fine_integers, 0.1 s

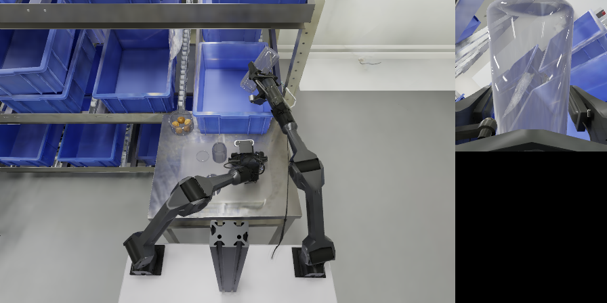R 675 -116 300, 92 36 14, 37 -70 -61, 72. L 429 -78 25, 75 1 -67, -5 100 -3, 72. Camera -192 5 1004, 55 0 -84, 1 -100 0
67531,-11630,30008,-16602,2474,-16819,7163,42914,-7780,2492,-699,22998,-132,7243

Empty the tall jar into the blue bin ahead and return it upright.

66768,-12370,32814,-16193,2588,-17139,5628,43370,-6442,2857,-774,22730,484,5744
